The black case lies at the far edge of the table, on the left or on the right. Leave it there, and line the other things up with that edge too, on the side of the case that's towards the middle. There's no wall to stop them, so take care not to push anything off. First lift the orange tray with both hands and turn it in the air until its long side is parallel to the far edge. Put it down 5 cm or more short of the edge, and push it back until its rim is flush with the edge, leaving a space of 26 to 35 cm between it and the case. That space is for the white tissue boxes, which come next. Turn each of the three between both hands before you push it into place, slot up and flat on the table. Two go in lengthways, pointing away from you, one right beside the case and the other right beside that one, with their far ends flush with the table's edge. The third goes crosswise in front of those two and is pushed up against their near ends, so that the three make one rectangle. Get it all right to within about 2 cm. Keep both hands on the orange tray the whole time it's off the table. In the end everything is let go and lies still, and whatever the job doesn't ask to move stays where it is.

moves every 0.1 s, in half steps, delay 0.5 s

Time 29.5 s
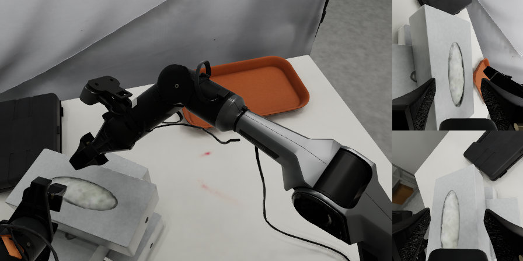C554 R449620325423561482527557578075 L441620302500565576530427562065

hold
hold
R500516498 L500518498
R499534496 L499536496
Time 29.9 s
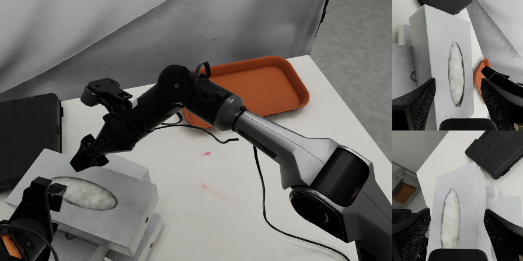C554 R449622325423561480526559577075 L441620302500565576530427562065

R497556497 L500566494
R496568499 L500586494500500498500
R496546499 L501564496
R494540501 L500554498
R494540501 L498550499
R493532496502502501491 L499542504500498498495
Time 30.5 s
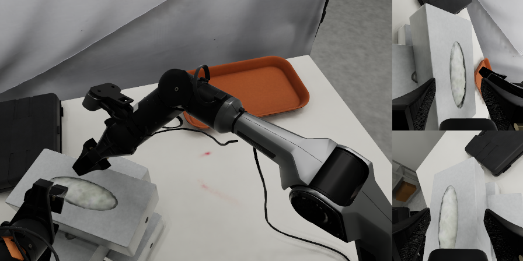C554 R450627324424561478526559576075 L441624302500564576531427561065

R491522490502502500491 L502526508500498498495
R490510484502502500491 L503512514500498498492
R489502480502502500495 L503506514500498498495
R492500484502502500484 L505504511500500498484
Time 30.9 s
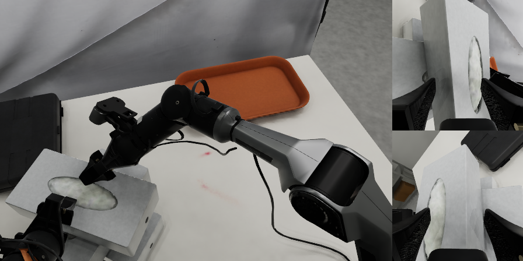C554 R450634324423561479526559577075 L441634301501564576532427561065

R495502487500500500486 L503504505500500498486
R497506486500500498492 L503504503500500498490
R499508478 L502506500
R498508476497496497500 L502506500
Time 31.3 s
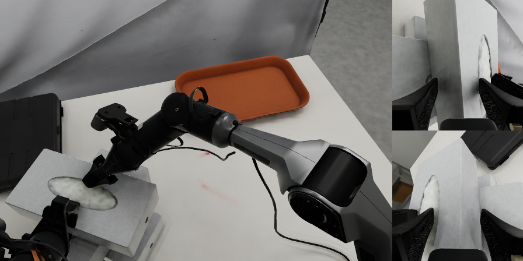C554 R449637324423561480526559576064 L441637303500565576531428562058

R498508476497496497500 L502506500
R499508478497496497500 L502506500500500498506
R499508478497496497500 L502504500
R497508478497494497500
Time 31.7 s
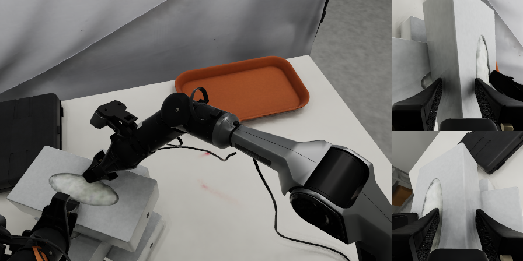C554 R448636325422560484528558577050 L441636304500564577531427561046

R497508480498494499500
R498496482498494499500 L502490500
R500484482498494499500 L502478500
R500466482498494499500 L502464500
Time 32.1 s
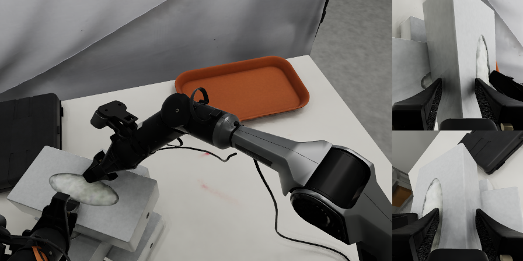C554 R449636325421560484528557577050 L441636304501564577531427561046

R500450482498494499500 L500452500
R498452484 L500454502
R495454489 L501458504506500499500
R490456494502498508500 L502460510512500497500
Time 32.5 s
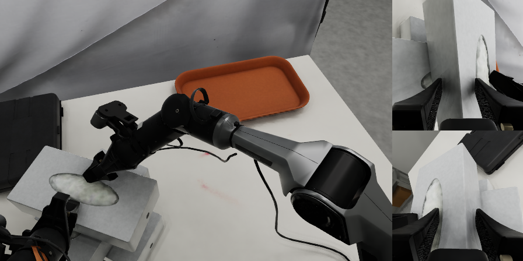C554 R449636325422560485529557577050 L441636304501565576531427561046

R489458499502500510500 L503460512514498497500
R489458499502500510500 L503460514514498497500
R489458499502500510500 L503460514514498497500
R492462500502500510500 L503462514514500497500
